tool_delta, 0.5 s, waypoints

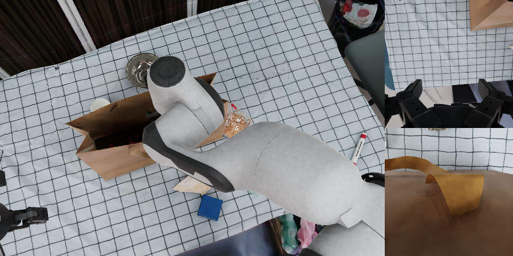R -52 936 304, -1 100 4, 94 0 34, 61. L -347 734 11, 1 100 0, 97 -1 25, 85. Camera 1096, 0 96 28, 100 0 0

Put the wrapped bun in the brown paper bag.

R493500501500500500524 L500499500500500501499
